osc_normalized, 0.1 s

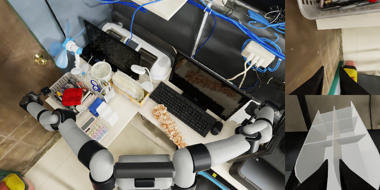R 328 -632 180, 21 -22 -95, 68 73 -3, 18. L 413 640 178, 21 18 -96, -71 -65 -28, 24. Camera -28 -6 1270, 41 1 -91, -1 -100 -2

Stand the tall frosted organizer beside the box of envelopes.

[-0.006, -0.007, -0.004, -0.007, 0.003, -0.001, 1.00, 0.000, 0.000, 0.000, 0.000, 0.000, 0.000, 0.45]
